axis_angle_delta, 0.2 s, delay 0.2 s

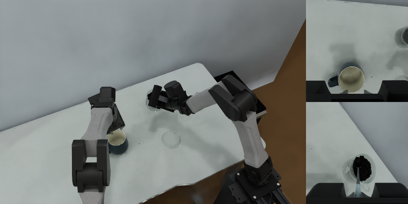R 499 -205 105, 75 16 -64, 58 -63 51, 12. L 438 67 155, 38 -16 -91, -6 -99 14, 34. Camera -173 213 1175, 53 -27 -80, -46 -89 0

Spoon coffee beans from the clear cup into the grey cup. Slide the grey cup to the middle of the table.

right position: -0.2 0.7 -0.1; rotation: 0.85 0.09 -0.51 5.9; gripper: 0.0
left position: -1.1 4.8 5.1; rotation: 0.42 -0.68 -0.60 6.0; gripper: 3.5
